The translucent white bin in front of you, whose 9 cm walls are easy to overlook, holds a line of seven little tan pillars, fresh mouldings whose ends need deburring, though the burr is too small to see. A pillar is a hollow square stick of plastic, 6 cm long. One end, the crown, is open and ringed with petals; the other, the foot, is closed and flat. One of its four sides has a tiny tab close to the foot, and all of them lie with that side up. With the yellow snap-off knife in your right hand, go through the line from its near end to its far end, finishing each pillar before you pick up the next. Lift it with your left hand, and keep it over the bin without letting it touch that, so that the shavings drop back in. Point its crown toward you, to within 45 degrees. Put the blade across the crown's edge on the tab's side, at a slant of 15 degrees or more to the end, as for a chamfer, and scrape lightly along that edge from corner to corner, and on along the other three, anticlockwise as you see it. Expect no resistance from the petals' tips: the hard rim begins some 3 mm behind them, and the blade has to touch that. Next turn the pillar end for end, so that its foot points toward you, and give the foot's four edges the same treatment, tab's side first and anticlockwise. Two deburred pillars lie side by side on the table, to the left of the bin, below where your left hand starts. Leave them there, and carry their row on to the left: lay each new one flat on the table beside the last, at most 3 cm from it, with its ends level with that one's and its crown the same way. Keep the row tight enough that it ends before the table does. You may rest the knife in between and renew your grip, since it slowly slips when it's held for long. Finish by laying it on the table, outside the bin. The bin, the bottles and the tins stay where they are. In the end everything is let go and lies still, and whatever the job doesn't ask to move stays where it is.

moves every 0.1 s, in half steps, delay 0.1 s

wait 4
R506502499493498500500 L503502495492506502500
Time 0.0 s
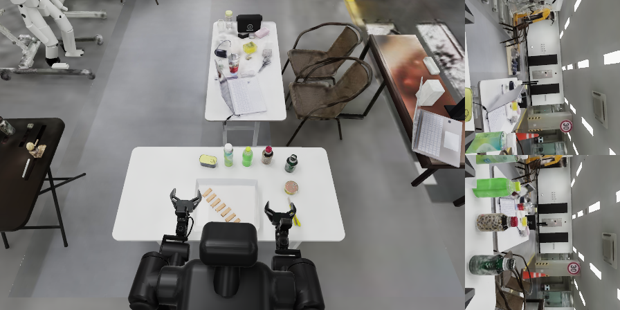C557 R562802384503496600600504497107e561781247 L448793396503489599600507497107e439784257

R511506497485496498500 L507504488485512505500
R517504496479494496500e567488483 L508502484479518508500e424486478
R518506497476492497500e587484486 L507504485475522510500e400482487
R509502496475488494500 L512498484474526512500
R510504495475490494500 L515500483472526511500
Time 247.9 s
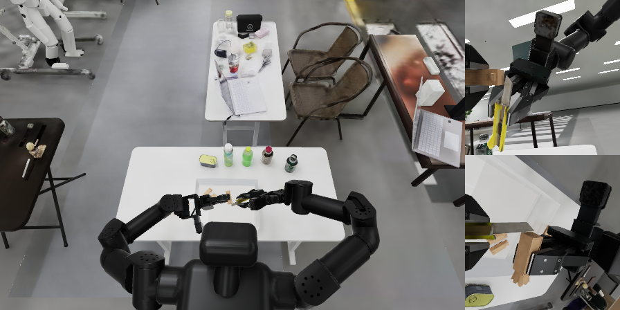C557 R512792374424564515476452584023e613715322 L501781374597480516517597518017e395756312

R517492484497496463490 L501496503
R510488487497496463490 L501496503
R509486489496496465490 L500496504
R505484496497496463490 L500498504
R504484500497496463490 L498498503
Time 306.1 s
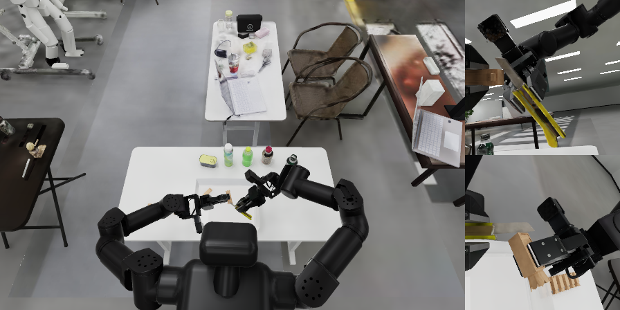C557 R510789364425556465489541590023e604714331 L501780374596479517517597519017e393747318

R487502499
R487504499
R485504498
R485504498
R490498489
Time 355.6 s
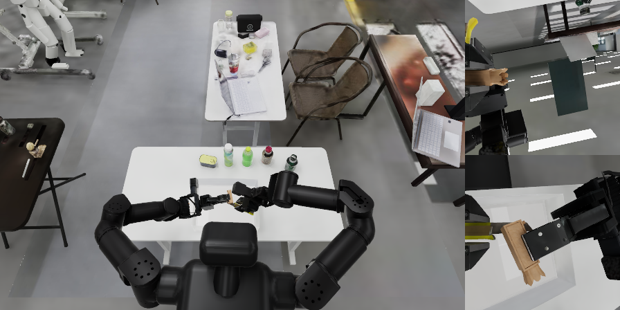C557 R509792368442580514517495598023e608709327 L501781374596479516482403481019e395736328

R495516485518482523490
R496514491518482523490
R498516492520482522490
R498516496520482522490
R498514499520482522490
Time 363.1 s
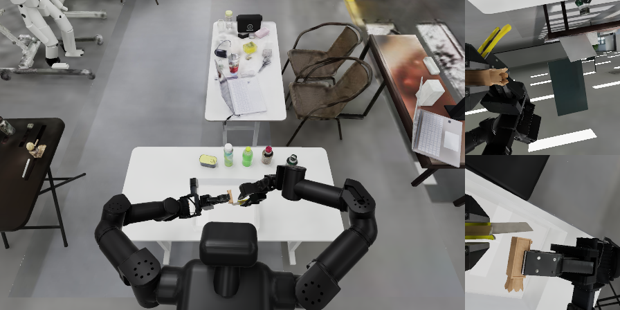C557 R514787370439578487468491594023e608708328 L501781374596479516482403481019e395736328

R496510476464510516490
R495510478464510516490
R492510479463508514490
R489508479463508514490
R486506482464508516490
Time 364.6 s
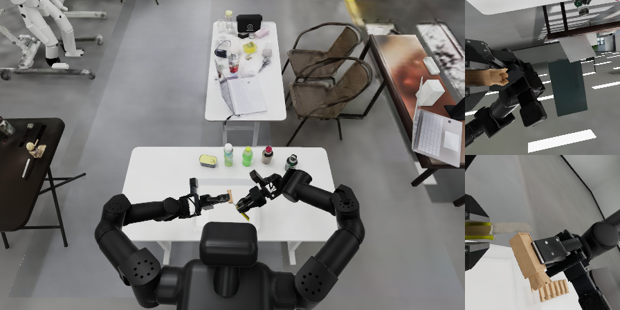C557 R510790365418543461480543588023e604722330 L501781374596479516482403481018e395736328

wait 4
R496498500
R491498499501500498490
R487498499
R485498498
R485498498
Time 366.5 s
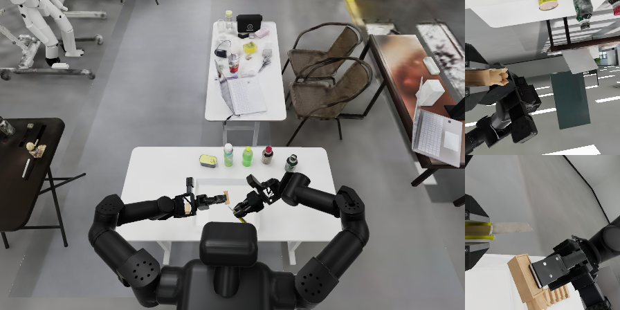C557 R510788357419546465487544589023e608719326 L494782373599494516496401485018e389730324

R570496490496520481490 L425502510499498525490
R553494495497514486490 L445500508499498516490
R546496498497510489490 L444500510499498513490
R548498499497512486490 L435506506497500517490
R557500500495516485490 L422508512499498521490
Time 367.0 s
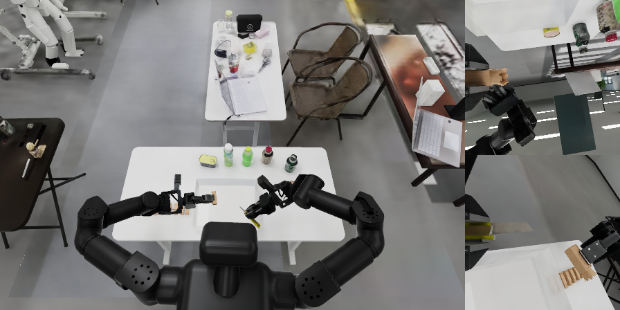C557 R524788357422556474505548588023e617714318 L479783373598511515512401488018e382723317

R553500502497514486490 L423508511500498519490
R551502506497514486490 L423510511498496518490
R550502507497514486490 L422512512498496518490
R536502503498510492490 L444506510500498512490
R535504505498510492490 L444508510500498512490
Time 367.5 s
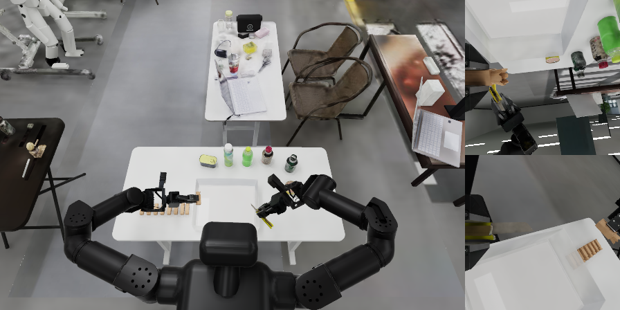C557 R535788359426564482522548585023e621710311 L462786374596525515527404490018e378718311

R541508507496512488490 L432512507498498515490
R548506511495514485490 L420514511498496518490
R534504509496510491490 L444508510500498512490
R533506511498510492490 L445510508500498512490
R539510513496512488490 L435514506498498515490
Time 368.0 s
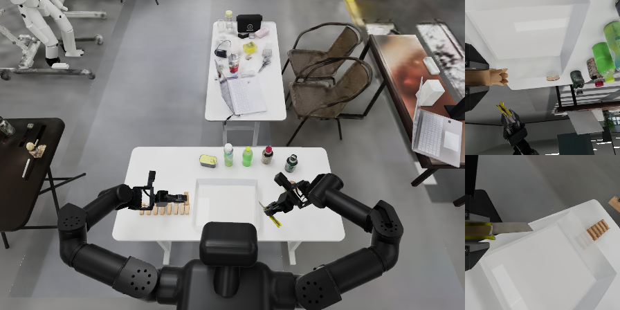C557 R545790362431571488535548581023e623709308 L447790374592536514538408492018e376716309

R547512515497514486490 L421516510498496518490
R533506511498510492490 L444510510500498512490
R531510510496510491490 L445512508500498512490
R538514514496512488490 L437518506498498515490
R542516519495514485490 L426518508498498518490
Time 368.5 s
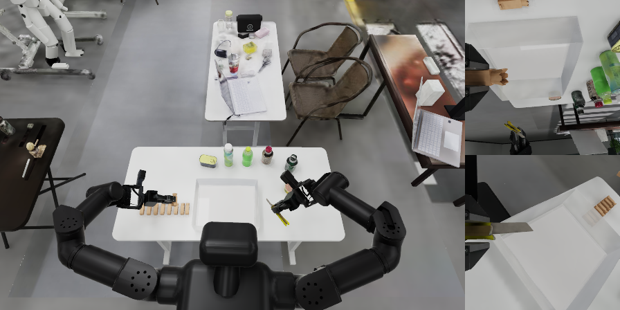C557 R555793366437578493548546575023e623708308 L432794375586549513550413494018e376715308

R528512512496508491490 L445512508500498512490
R526514511496508491490 L448514508500498512490
R534520514496512488490 L436522505498498515490
R539522520497514486490 L428524507497498517490
R526516511496508491490 L449516506498498511490
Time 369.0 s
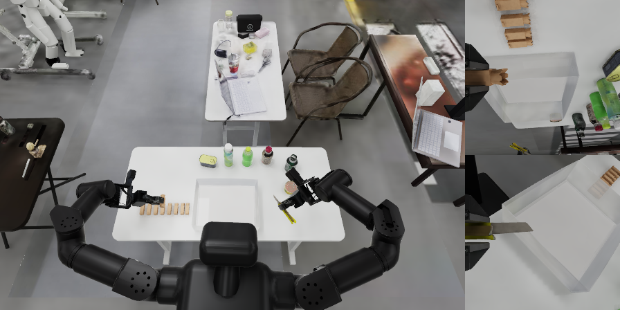C557 R564797372445584498561541567023e622708309 L416799375579560512560420496018e376715309

R524520510496508491490 L451518507500498512490
R529528514496512488490 L437526506499498516490
R534532517494514487490 L430530506498498518490
R522522509495508490490 L450520504497498512490
R524528510495508490490 L453524504497498512490
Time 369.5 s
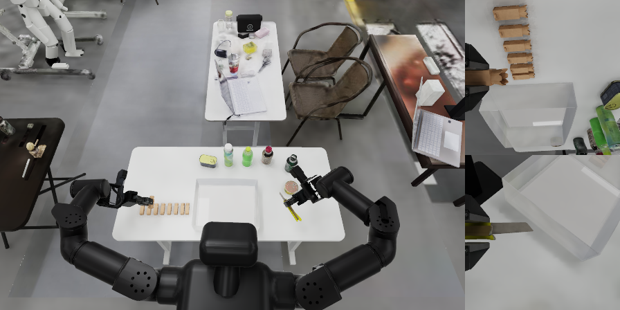C557 R571801376454589501571537560023e620708313 L403805376572569511569428498018e378715312

R528536515494514487490 L441532503497500517490
R533542516495516485490 L435536502497500520490
R532550517494516482490 L439538504498498522490
R533560518493518481490 L437542503497498524490
R521544508494512487490 L456528503497500517490
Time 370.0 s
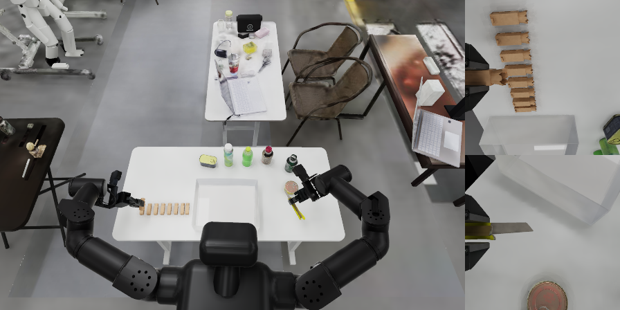C557 R579811383467594505584527547023e616711319 L388814377559580509581441500018e380717316

R517544503492514486490 L463528503498500518490
R519552507493518481490 L457536504497498524490
R515556507492520479490 L457540501495498527490
R510552504492522479490 L466538502495500527490
R506544501492522479490 L473534502496500526490
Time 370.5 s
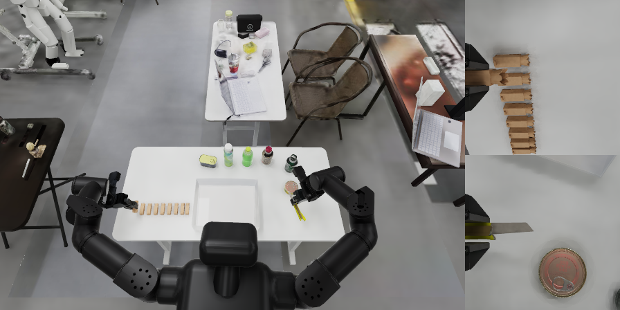C557 R584823386484599504594514530023e610716326 L379823377541591506591459502018e383719320

R504540498492520479490 L478530501496498526490
R501536498493516481490 L483526501496498526490
R499532497495514485490 L491522504497500524490
R499520494495508492490 L500512504498500515490
R499518494 L501510503498500515490
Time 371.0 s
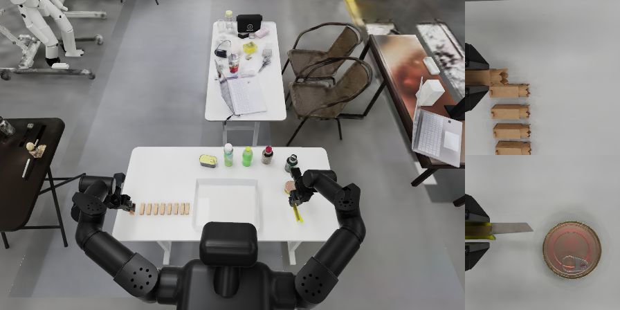C557 R585830386499600501599501515023e604721330 L374829376521598502598479503018e385720322

R499518497 L495514504497500520490
R499516494 L502510504499500513490
R499516494 L501510503499500516490e501508498
R499518494 L496512502498498522490
R499514494 L503508502499498513490
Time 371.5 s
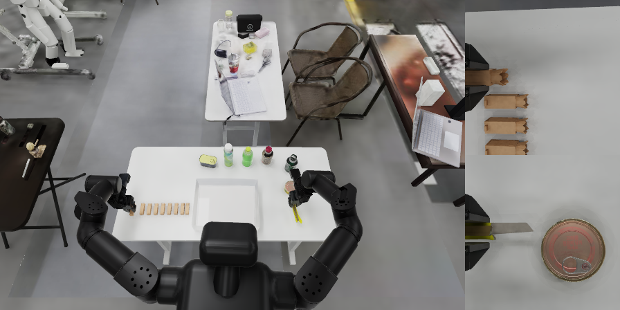C557 R585833387499600501599501515023e602723331 L373832376502600500600498504018e386721323

R500512493 L505506503498500511490
R499514494 L500508504498500515490
R499512494 L502506504499500509490
R500508493 L503502502
R500504496
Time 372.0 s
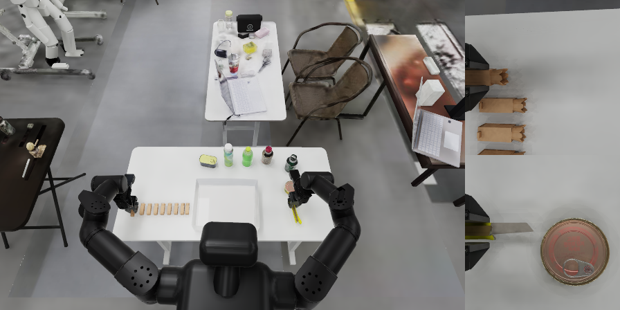C557 R585835387499600501599501515023e601724332 L373834376494600498600506503018e387722324

R499502494 L498498503
R499502494 L498498503
R499502494 L498498503
R500502496
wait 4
R500512500 L499512513
R500524500 L499524525
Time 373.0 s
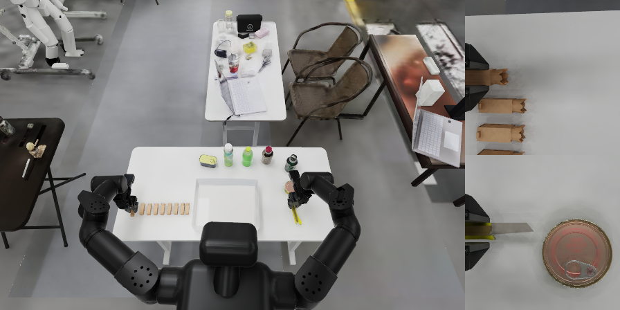C557 R585836386499600500599501515023e601725332 L373834378495600499600505504018e388723325

R499530497 L499528521502502501490
R499528497 L496528507
R500520500 L495522497
R499516502 L499518497
R499510502 L498512499
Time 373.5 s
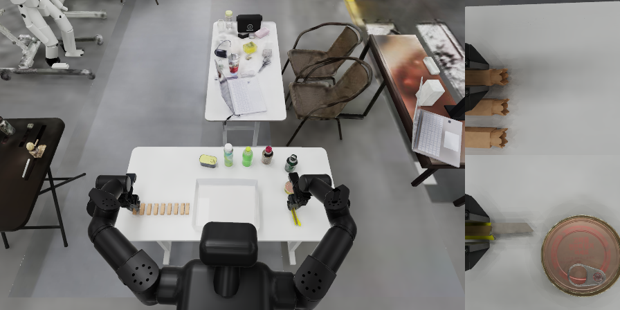C557 R585841386499600500599501515023e599728333 L373840381495600500600505504018e392727328

R498508499 L498508499
R500504500501498498514 L497504498499500502514
R499502502501498498514 L498504496499500502507
R497500501500500500512 L499504494499500502505
hold
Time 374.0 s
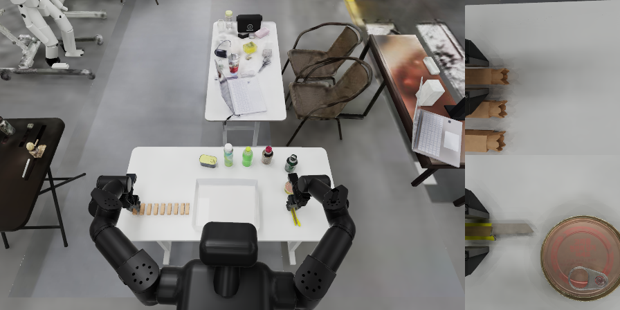C557 R585842386499600500599501516035e598728333 L373841381494600500600506504025e392727328

hold
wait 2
R500480500500500500507 L500480500
R500460500500500500507 L500460500
R501446506502500501505 L500448504
R502444508 L503446507
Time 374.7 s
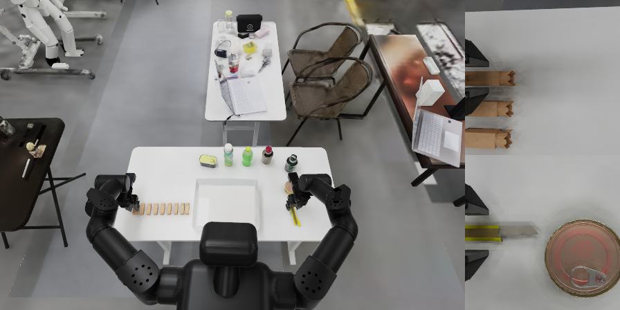C557 R585837385499600500599501516041e600725332 L373835380493600499600507504025e390724327

R500444507 L503446507
R500444507 L503446507
R501444506 L504446505
R501446506 L503446507
R501466506 L503466507
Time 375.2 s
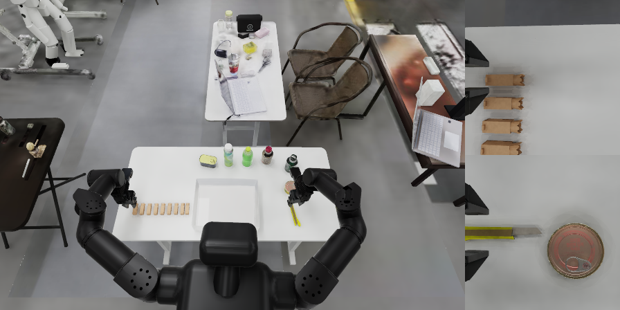C557 R585824385499600500599501516041e604719330 L373823380494600499600506504025e386718324

R501484506 L503486507
R502496501
hold
hold
hold
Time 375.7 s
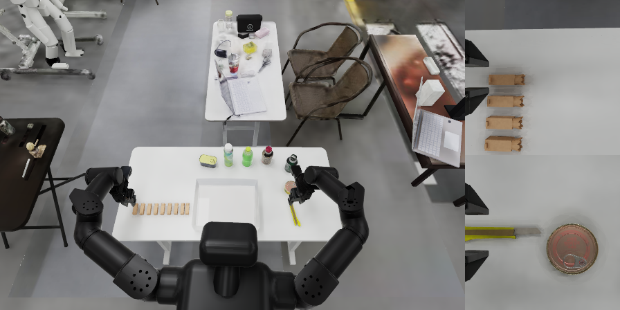C557 R585823386499600500599501516041e605717330 L373821381494600499600506504025e385716323

hold
hold
hold
hold
hold
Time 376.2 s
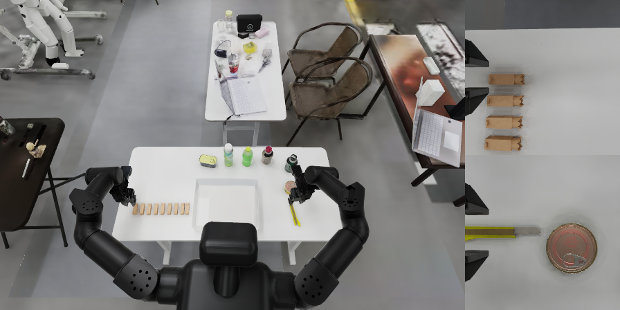C557 R585822386499600500599501516041e606717329 L373821381494600499600506504025e385716323

hold
hold
hold
hold
hold
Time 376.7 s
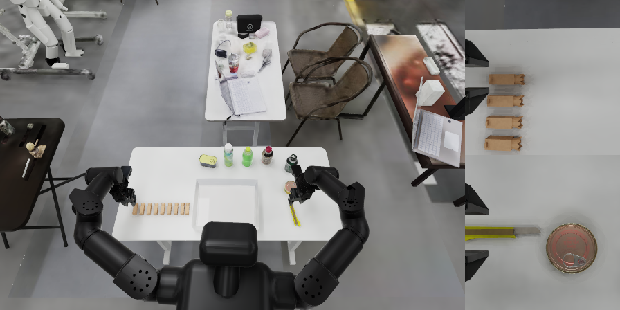C557 R585822386499600500599501516041e606717329 L373821381494600499600506504025e385716323

done
